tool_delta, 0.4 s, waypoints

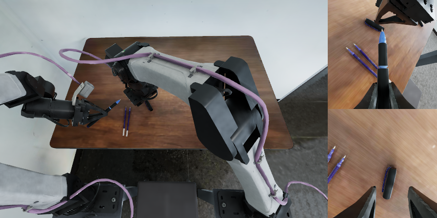R -88 496 296, -1 98 19, 77 -12 63, 35. L -221 456 214, 79 59 17, 54 -54 -65, 12. Camera 555, -2 90 44, 100 3 0

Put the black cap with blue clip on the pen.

R488499512508483518501 L500500500500500500488
